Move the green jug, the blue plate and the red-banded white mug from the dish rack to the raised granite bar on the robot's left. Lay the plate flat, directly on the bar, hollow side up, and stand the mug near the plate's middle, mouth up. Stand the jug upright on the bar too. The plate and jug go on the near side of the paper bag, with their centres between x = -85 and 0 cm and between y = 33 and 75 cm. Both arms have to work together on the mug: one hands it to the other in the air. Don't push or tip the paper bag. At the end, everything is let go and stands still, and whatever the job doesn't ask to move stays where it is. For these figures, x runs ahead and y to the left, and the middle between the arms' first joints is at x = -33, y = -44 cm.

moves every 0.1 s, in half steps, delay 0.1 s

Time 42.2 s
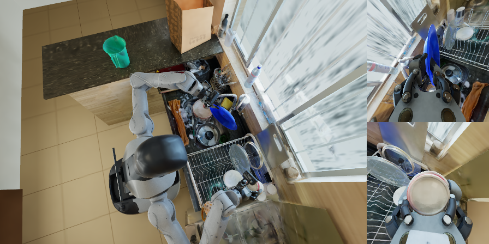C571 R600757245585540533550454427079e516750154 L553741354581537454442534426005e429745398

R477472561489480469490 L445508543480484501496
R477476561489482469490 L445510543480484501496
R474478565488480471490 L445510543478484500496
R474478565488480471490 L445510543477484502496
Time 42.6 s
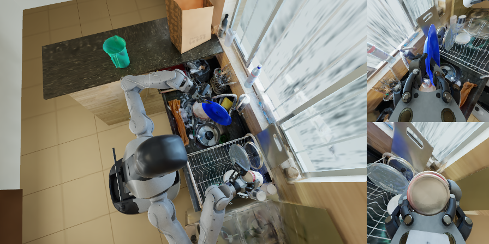C571 R596750257588523542546437438079e519750156 L542742364586530458451521415005e414750394

R473478563489482469490 L444510542477484502496
R470482567489480469490 L444508542477482499496e422502458
R469484568488480471490 L445508540477482499496e422496451
R469484566488480471490e520486520 L444510542477482502496
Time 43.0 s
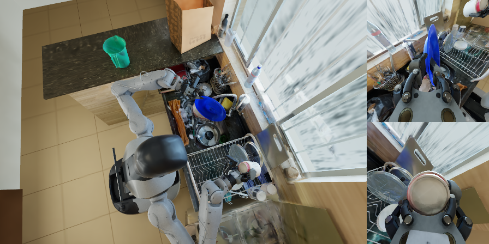C571 R591744269585506552537422449079e522749160 L531743372590523464462506408005e399753386

R466484566489480469490 L445508540475480498496
R467482565489482469490 L445506540475480498496
R464484565489480469490 L443508539475480498496
R464484565489480469490 L442506541476480496496
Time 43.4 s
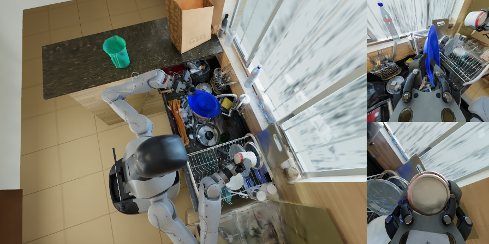C571 R585740282576491564523412459079e526747164 L519744381595516474475489404005e386755375

R467488562489482469490 L442506541474480495496
R465490561489482469490 L445506540474480495496
R465492561488482471490 L445506540474480495496e459498435
R463492560488482471490 L445506540476478494496e463494433
